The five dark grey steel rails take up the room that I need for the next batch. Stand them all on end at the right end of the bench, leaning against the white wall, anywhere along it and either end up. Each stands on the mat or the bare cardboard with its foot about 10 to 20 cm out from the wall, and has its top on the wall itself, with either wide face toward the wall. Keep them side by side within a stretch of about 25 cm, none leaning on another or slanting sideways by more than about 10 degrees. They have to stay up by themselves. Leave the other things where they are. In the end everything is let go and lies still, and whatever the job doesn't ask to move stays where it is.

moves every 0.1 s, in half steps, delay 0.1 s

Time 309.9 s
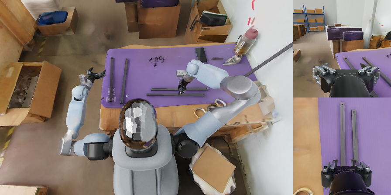C562 R560766401484599501501499600046e605645332 L404748449521531593598501478104e378752293

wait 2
R492514497496500502500
R487528495494500502500
R487534495
R488534497496500502500
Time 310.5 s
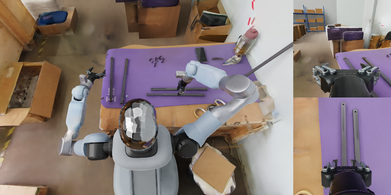C562 R558770401483599499502501600046e604646334 L404748449521531593598501478104e378752293

R488528498
R492522501
R493512503
R496508500
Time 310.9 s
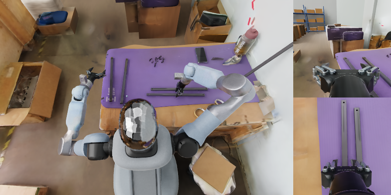C562 R556775400482598498502503600046e603648338 L404748449521531593598501478104e378752293

R498504501500500500460
R498502501500500500460
R498500501500500500465
R498500501500500500480
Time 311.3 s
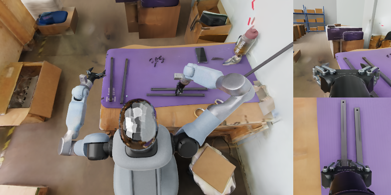C562 R556776400482598498501503600021e603648338 L404748449521531593598501478104e378752293

R498500501500500500480
R498500501500500500480
R500484500
R500468500
R500440504
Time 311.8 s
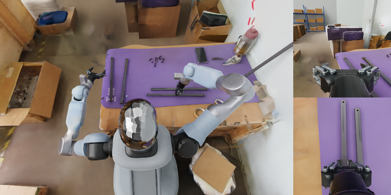C562 R555774400482598497501503600021e603647337 L404748449521531593598501478104e378752293

R501422502
R500448504
R502484504
hold
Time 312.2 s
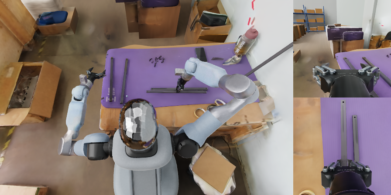C562 R555763401482598498501503600021e603643333 L404748449521531593598501478104e378752293

hold
R502492499
R504486500
R517476504500500496490
R531468506501500493490
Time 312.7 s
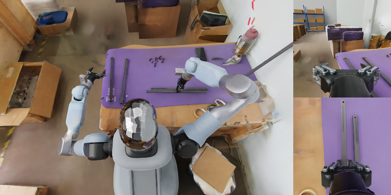C562 R556762400483598497501503600021e603643332 L404748449521531593598501478104e378752293

R549464512502500490490
R560466514502500488490
R565468516503500488490
R567466515503500488490
